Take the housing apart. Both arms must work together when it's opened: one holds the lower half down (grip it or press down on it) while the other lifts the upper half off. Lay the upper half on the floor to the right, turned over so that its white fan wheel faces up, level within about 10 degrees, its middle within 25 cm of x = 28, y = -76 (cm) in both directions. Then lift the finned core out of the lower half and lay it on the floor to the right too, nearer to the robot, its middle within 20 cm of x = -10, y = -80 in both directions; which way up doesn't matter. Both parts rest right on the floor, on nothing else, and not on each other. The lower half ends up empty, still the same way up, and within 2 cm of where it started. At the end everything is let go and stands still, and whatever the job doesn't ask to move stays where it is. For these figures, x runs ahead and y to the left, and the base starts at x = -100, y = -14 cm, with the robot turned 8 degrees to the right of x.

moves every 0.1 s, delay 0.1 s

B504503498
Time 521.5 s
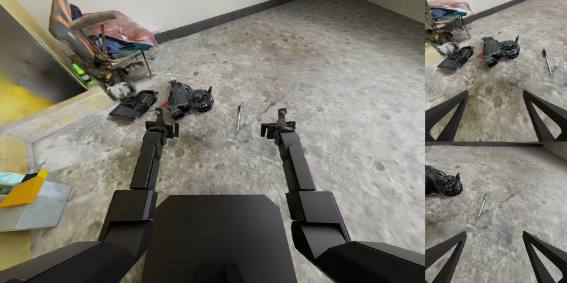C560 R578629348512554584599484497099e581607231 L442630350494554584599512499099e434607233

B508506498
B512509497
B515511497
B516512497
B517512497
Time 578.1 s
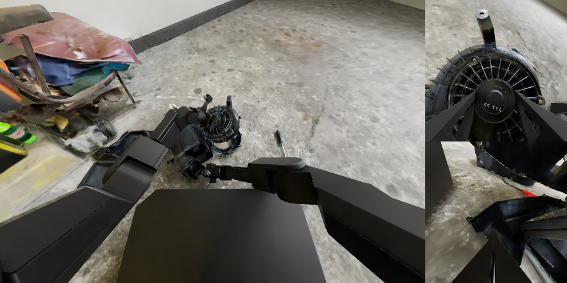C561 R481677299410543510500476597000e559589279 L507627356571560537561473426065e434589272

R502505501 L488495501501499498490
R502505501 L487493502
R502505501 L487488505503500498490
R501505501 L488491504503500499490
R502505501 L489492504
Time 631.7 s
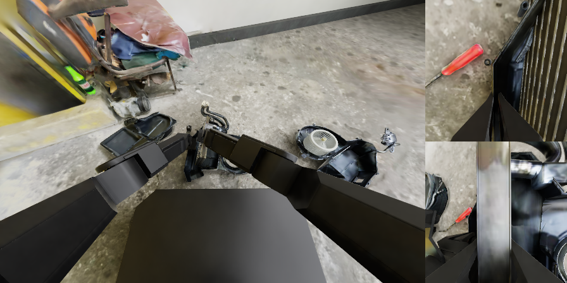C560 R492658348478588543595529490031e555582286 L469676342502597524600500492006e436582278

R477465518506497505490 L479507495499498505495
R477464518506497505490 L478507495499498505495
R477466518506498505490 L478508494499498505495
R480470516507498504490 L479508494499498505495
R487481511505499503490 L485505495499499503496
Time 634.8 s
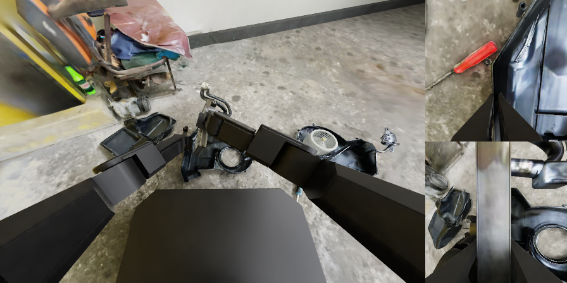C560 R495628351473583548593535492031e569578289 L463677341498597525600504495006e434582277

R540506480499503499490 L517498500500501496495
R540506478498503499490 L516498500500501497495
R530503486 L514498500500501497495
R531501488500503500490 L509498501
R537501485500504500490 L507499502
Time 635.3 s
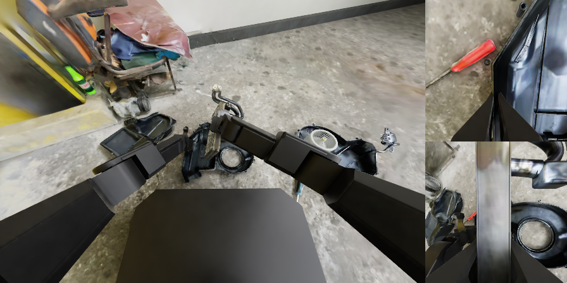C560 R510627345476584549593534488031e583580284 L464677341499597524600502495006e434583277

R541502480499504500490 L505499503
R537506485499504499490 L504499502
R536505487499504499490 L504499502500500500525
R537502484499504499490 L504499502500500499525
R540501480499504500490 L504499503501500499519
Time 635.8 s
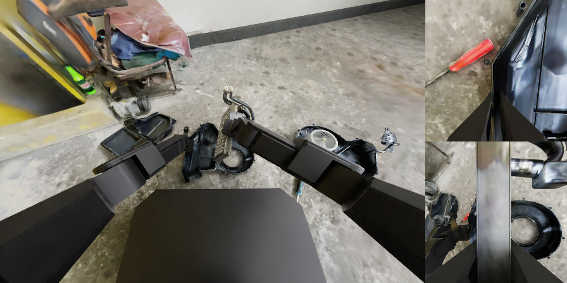C560 R523625339477583550592535484031e595580278 L465677340500597524600501494019e434583277

R535504485499504499490 L499499503
R537505485498504499490 L497492501
R539503483499504499490 L497484498
R542501480499505500490 L498480497
R537505484498505499490 L493487497
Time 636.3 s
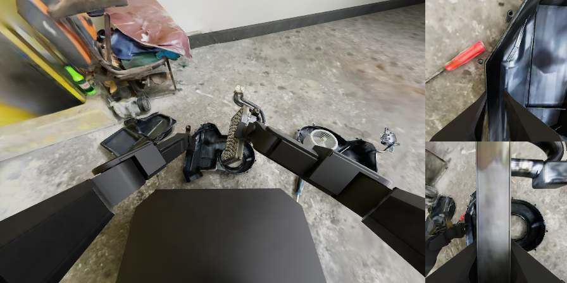C560 R537623333479583552591536481031e606580270 L469673340502597523600499495029e433583276

R538505486498506498490 L492486498
R539503485499507499490 L489483496
R542503481499507500490 L486479496
R539506484498506499490 L485486497
R539506485498507499490 L486484497
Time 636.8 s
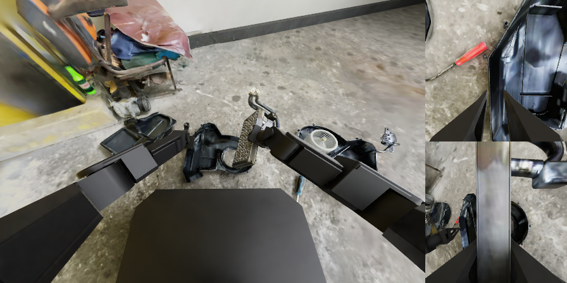C560 R552622328483583553589536472031e616579260 L468664338503597524600498494029e426581273

R539503485499509500490 L484479496
R545503482500509499490 L479474497
R539506485499507498490 L480481499
R539505485498507498490 L482480500
R540502485499509499490 L481475498
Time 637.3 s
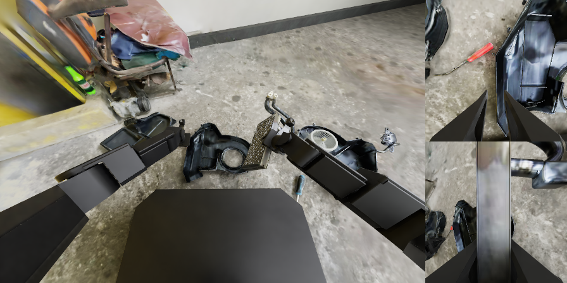C560 R566622324489583555585537462031e623578248 L464655336503597523600498494029e418578271

R547502482499510499490 L476469500e476491489
R540505484498507498490 L478477502502500502500e482494491
R539503485499507498490 L483479499
R540501485500508499490 L482478494
R548502481499509498490 L476471497
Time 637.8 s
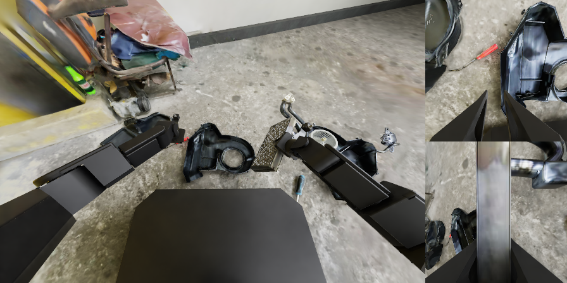C560 R579622320493582557579539453031e628576238 L459643335504597523600498493029e410575268

R541503484498507497490 L478478500502499502500
R539502485498507498490 L482477501
R540501485499508499490 L483473500
R550502481499510497490 L477466502
R542502484498507496490 L479473505503499502500
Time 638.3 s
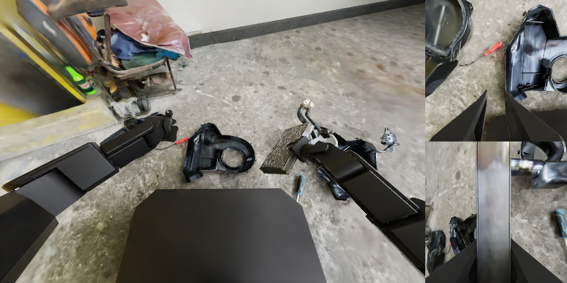C560 R594622314499581558571541443031e631574226 L453633331503598522600499493029e403570265

R540501486498507497490 L488486504
R543502485499508498490 L494495502
R553504480498510497490 L493497502
R545505483496508497490 L493498502
R543505482497507497490 L493498503
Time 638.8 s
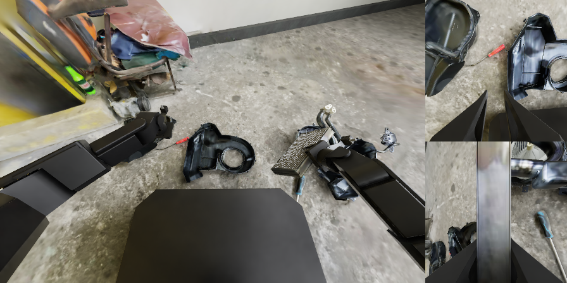C560 R609621310506581558564542435031e634570215 L450628332502597524600499493029e400567264

R543501481499508498490 L493498502
R551503476497510497490 L493498502
R539505482497507497490 L494499502
R532508477497506497490 L497499502
R531506472499506498490
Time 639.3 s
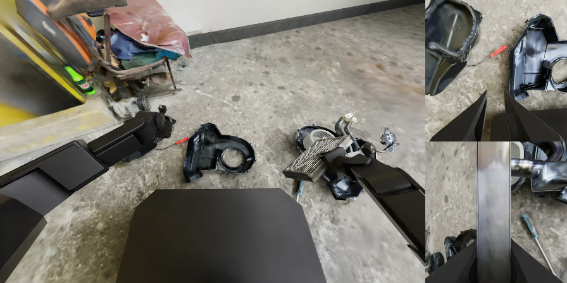C560 R622622304512581558556543429031e634568206 L449627332501597524600500493029e399566264

R535509463498509498490
R530514458497508499490
R524517457497507500490
R523516457497507499490
R521510470498506498490 Le498496503
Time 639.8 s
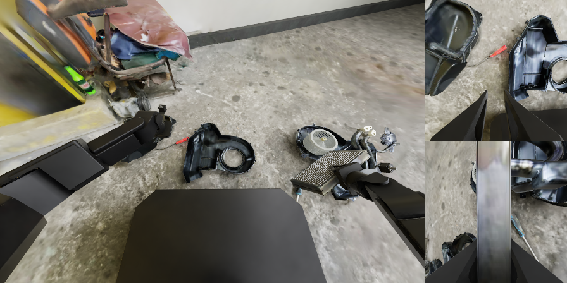C560 R632625289517580557548544424031e630565191 L449627333501597524600500493029e399566265

R521509470498505498490 Le498496503
R522509466499505499490
R525513457498507499490 L501503498
R523514462496506499490 L502503498
R520515462496506499490 L502503498
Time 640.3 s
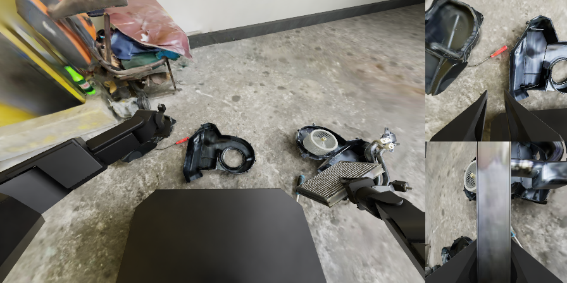C560 R638628277522578558542547422031e625564180 L448627333501597524600500494029e399565265

R521512462497505499490 L502503498
R525510459498506499490e493484477 L501502499
R522510466497505499490
R521513461496506499490
R522512459497506499490
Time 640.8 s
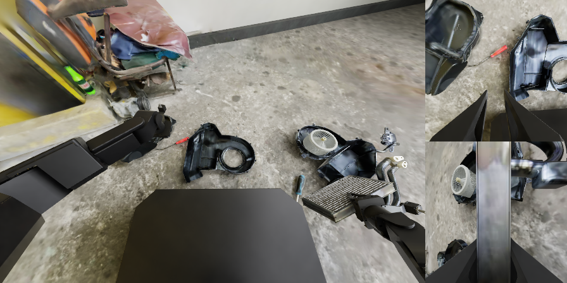C560 R643633264526578557536547419031e620561170 L448627333501597524600501494029e399565265

R524513454497507499490
R522511462496505499490
R522511461496506499490
R522510460498506499490
R525510455498507499490
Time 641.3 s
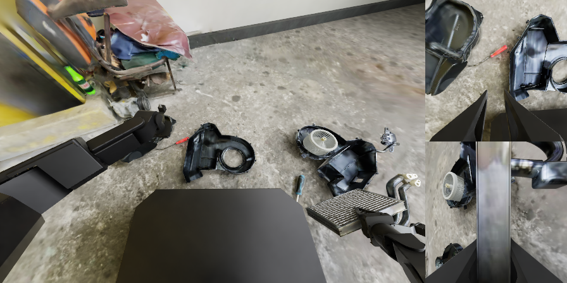C560 R648637252529577557529550418031e614559164 L448627333501597524600501494029e399565265

R522511458495506499490
R521514458495505500490
R520515460497505500490
R523515459497506499490
R522524459496505499490
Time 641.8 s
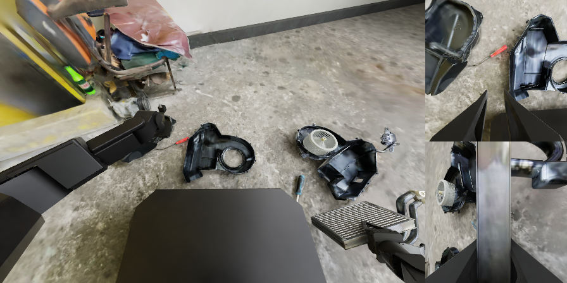C560 R653643240532576556522551417031e610559160 L448627333501597524600501494029e399565265

R519531462496504499490
R515527468494503500490
R511525477495502500490
R510522485
R512521485497500499490
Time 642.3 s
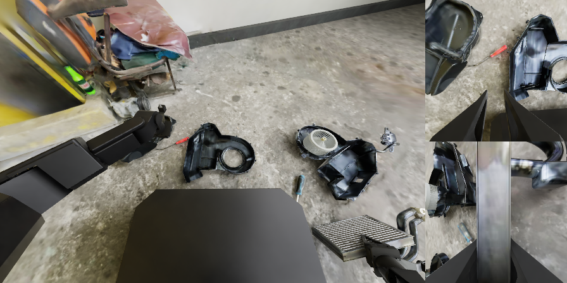C560 R657655230534577554519550416031e608562161 L448627333501597524600500493029e399565265

R511514483496501499490
R511512481495501499490
R510511485496500499490
R509512488497500499490 Le499497503
R509509488497500499490 Le499497503
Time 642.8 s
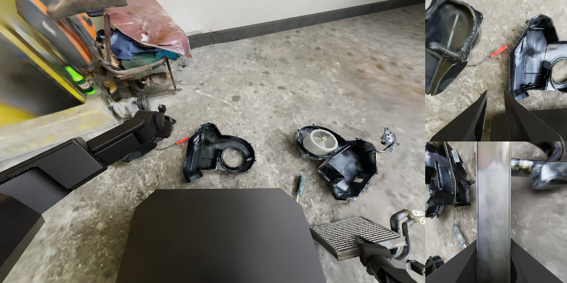C560 R657662228534577553519550416031e608566164 L449628332502597523600499494029e399565265

R510508487497500499490 L498499502
R510508486496500499490 L496497503
R510509486496500499490 L497498502
R509508488497500499490 L498499502
R509507487496500499490
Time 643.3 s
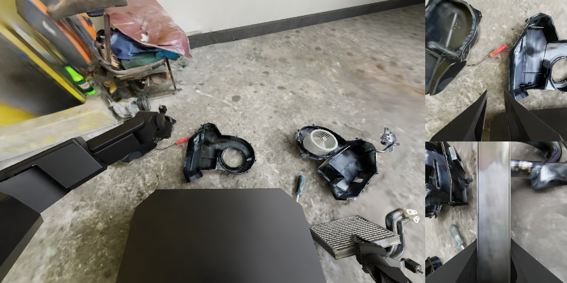C560 R658665229534577554519551416031e608569166 L449627332501597523600500493029e399564266

R508505486495500499490
R507503486495500499490
R507503485496500499490
R507503485496499499490
R506503485495499499490
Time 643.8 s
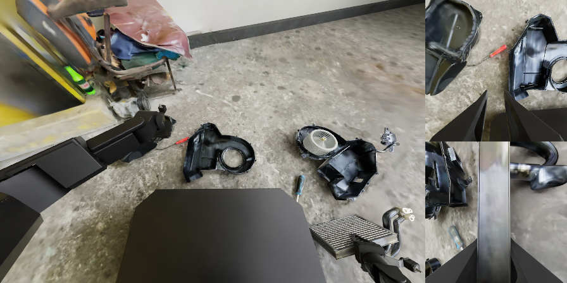C560 R658665229535576554518551416031e608569167 L449627332501597524600500493029e399564266

R507502487496500499490
R506501492
R505502491
R505501492
R503500494
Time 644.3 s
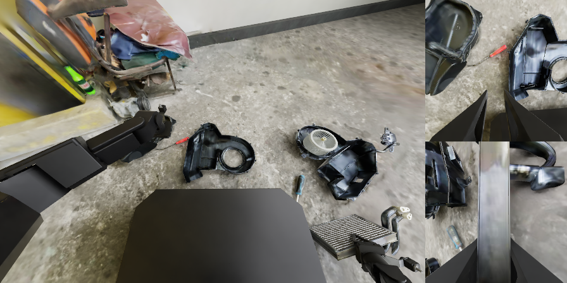C560 R659666229535577554519550416031e609569167 L449627332501597524600500493029e399564266

R503500495
R502500496
R501501497
hold
hold
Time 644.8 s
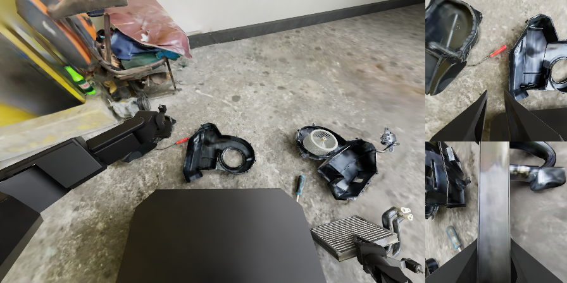C560 R659666228535577553520549415031e609569167 L449627332501597524600500493029e399564266

R500501498
hold
R500501499500500500530
R500501499500500500530
R500501500500500501526
R497502504500500501507
R496502504
R496501506
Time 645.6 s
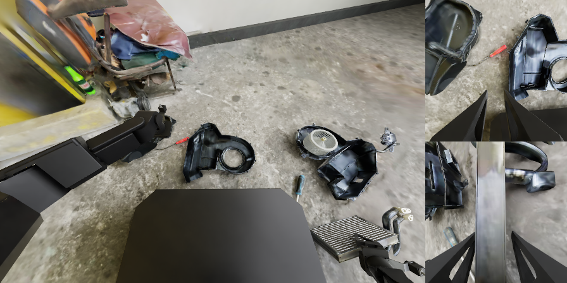C560 R661666226536578552519548414059e609567166 L449627332501597524600500493029e399564266

R496502505
R491489495
R486476486
R484464481
R482463480
R485456490
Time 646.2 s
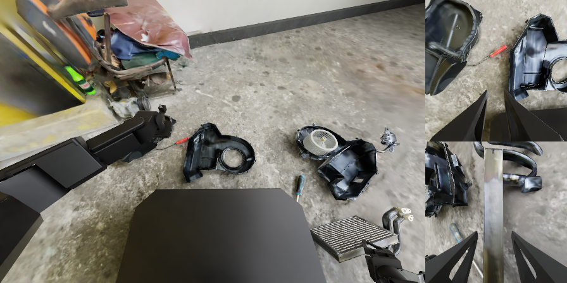C560 R658656220536578551519547414059e607559159 L449627332501597524600500493029e399564266

R489449496
R491443498
R490441498
R492463500
R495486503
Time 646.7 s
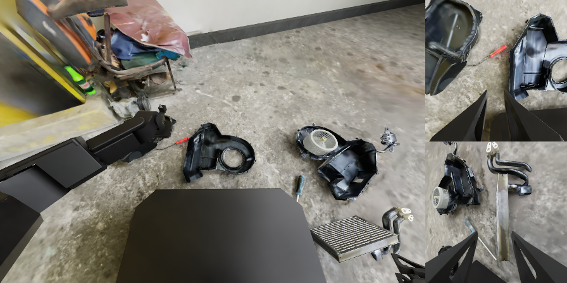C560 R654632216536578551520547414059e603542147 L449627332501597524600500493029e399564266

R496500502
R496502501
R496502501
R496502501
R496502502
R498501502
R499501502
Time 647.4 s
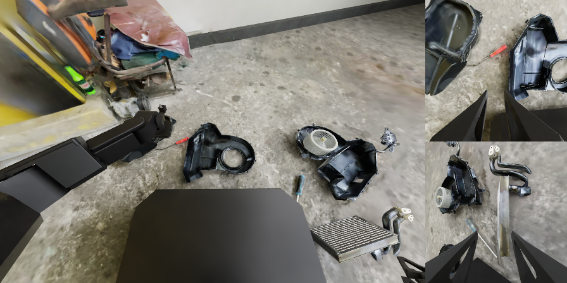C560 R654630215536578551520547414059e602539146 L449627332501597524600500493029e399564266

hold
hold
hold
hold
hold
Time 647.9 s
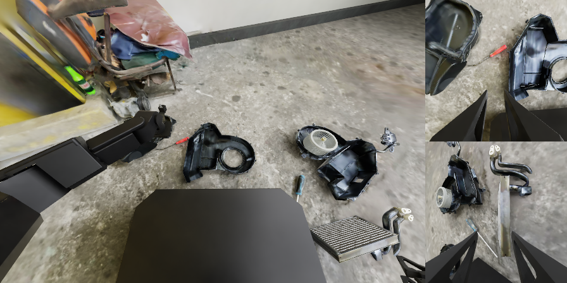C560 R653630215536578551520547414059e602540146 L449627332501597524600500493029e399564266

hold
hold
hold
hold
hold
